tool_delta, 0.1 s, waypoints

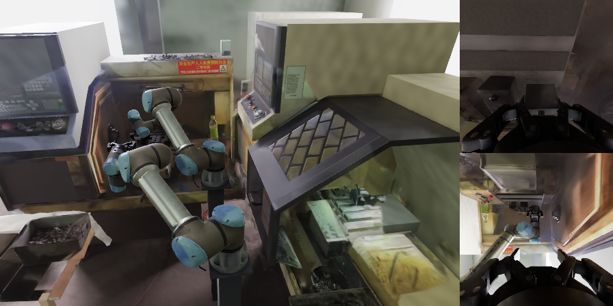R -616 708 1490, -14 0 99, -99 0 -14, 88. L -667 926 1950, -8 86 50, -99 0 -14, 64. Camera 1223, 0 47 88, 100 0 0

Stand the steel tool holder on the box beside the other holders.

R501500500500501499500 L503500503500500500460
